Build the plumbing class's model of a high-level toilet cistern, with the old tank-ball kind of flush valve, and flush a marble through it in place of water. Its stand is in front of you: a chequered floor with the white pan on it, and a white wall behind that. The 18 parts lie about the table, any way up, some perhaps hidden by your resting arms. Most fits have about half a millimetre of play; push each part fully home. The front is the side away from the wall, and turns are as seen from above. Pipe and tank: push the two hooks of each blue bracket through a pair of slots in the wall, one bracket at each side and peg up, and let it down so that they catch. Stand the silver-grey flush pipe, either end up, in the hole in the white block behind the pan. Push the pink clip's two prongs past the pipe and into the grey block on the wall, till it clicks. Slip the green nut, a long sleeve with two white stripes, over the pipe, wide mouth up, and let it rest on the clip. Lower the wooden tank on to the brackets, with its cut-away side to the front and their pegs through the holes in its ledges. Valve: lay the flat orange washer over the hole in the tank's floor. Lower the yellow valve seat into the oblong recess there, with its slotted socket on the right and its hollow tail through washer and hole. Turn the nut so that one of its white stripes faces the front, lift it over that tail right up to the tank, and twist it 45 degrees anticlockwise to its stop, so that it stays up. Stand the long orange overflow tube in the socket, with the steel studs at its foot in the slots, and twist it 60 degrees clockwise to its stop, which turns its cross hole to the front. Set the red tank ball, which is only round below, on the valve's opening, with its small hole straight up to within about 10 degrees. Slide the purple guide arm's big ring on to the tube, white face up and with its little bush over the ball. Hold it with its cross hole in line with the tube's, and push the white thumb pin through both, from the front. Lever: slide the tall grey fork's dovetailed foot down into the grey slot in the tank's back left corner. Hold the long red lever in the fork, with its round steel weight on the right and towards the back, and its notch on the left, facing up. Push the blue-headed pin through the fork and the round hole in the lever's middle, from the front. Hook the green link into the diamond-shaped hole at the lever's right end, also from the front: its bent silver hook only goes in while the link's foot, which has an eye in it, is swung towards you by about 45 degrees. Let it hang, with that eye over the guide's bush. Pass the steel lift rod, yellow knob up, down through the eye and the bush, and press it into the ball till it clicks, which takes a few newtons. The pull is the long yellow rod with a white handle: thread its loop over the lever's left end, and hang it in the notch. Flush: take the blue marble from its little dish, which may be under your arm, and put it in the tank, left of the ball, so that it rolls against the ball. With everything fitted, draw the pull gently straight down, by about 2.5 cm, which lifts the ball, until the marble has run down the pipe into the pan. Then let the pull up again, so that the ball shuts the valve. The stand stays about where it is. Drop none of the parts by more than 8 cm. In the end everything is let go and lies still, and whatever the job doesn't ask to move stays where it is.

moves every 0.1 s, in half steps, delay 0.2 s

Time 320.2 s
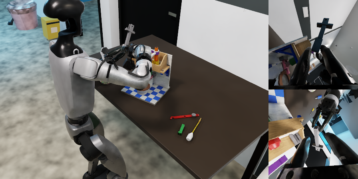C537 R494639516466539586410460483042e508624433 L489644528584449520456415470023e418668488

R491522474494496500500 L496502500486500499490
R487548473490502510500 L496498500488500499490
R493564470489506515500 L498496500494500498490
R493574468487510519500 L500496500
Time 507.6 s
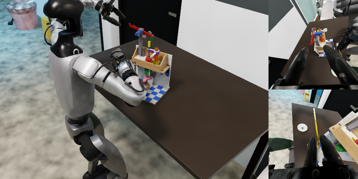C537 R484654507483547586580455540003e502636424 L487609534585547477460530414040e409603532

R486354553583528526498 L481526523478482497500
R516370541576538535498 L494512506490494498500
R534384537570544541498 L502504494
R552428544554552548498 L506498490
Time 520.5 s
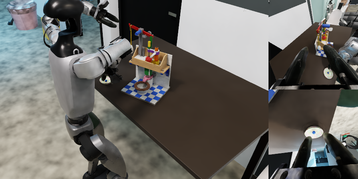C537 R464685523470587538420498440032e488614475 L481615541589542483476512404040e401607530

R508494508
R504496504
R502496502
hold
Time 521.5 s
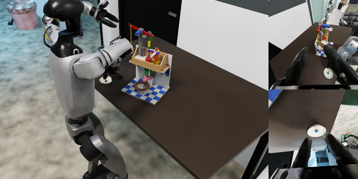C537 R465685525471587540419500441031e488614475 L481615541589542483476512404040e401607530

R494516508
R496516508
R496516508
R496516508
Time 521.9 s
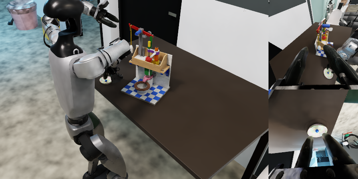C537 R465686527471587540419500442025e487616475 L481615541589542483476512404040e401607530

R496518506
R496520504
R496520504
R496520504
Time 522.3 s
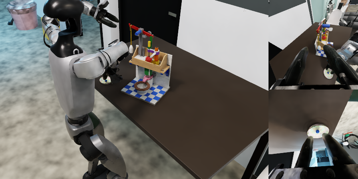C537 R464688528471587540418499442025e485618476 L481615541589542483476512404040e401607530

R496518506
R498514504
R498514504
R496518502
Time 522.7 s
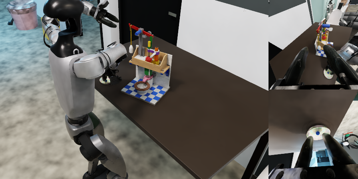C537 R463691529471587540418499442025e483621477 L481615541589542483476512404040e401607530

R494518502
R498514502
R498512502
R498510500
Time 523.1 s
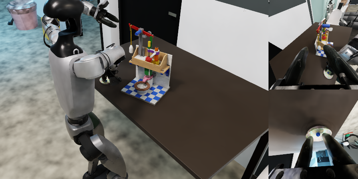C537 R462693530471587540418499442025e481623477 L481615541589542483476512404040e401607530

R498508498
R500506496
R498508496
R498508496
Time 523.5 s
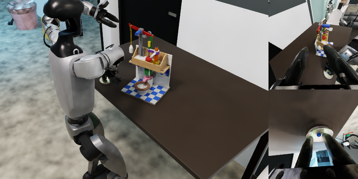C537 R462693531471587541418500442025e480624478 L481615541589542483476512404040e401607530

R498506496
R498504496
R498502498
hold
hold
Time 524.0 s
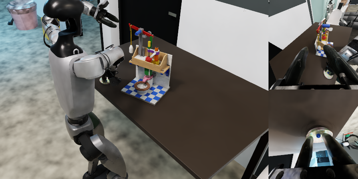C537 R462694530471587540419499442025e480624478 L481615541589542483476512404040e401607530

hold
R500500500500500500476
R500500500500500500476
R500500500500500500490
R500500500500500500490
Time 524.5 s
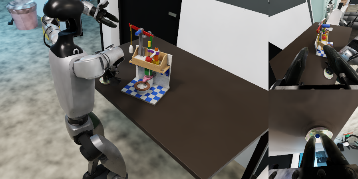C537 R462694530471587540419500442012e480624478 L481615541589542483476512404040e401607530

R500500500500500500490
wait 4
R500488500
R500476500
R498452498
R498434500
R516438501504510494490
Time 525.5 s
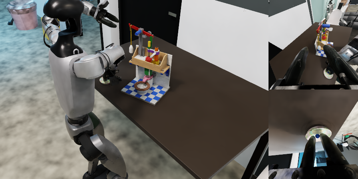C537 R462692530471587539419500441011e481622478 L481615541589542483476512404040e401607530

R532452503507520486490
R552444500513532477490
R560428497519540471490
R544414488521544477490
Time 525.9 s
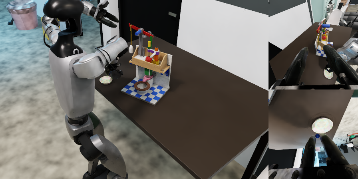C537 R468682531481587545415509448011e485612476 L481615541589542483476512404040e401607530

R519410479521542485490
R503394474528546499490
R493378470533550511490
R509378476539554528490
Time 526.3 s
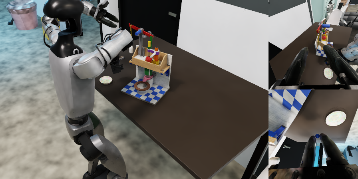C537 R478667529509581558407528475011e490602471 L481615541589542483476512404040e401607530

R527388479544556538490
R569412485548558538490
R596432488547556532490
R612454487541550516490e541536434
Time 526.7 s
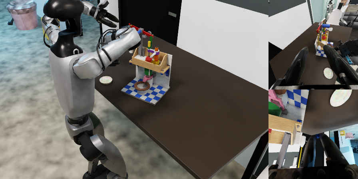C537 R484648524522569569402515515011e498597460 L481615541589542483476512404040e401607530

R612464487536542502490e530536447
R588470490528530495490
R570470493524522491490
R538494498514512493490
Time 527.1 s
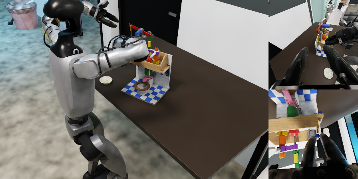C537 R504643520539557572412499548011e505602448 L481615541589542483476512404040e401607530

R518516501508504496490
R502512506506500496490
R498498506506498498490
R496488506506498498490
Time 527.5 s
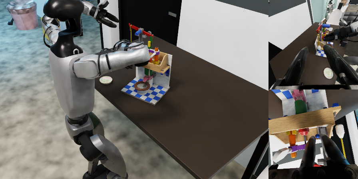C537 R511645519546552572416499555011e507605446 L481615541589542483476512404040e401607530

R496488504
R498488504
R496488504
R498488504
